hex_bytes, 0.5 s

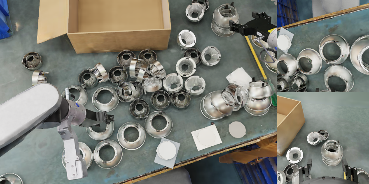R 315 694 451, -30 58 76, 92 -2 39, 69. L -109 793 161, 35 94 5, -92 35 -16, 27. Camera 874, 0 95 31, 100 0 0

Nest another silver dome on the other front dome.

8008008008008008000007B97F3899800800800979
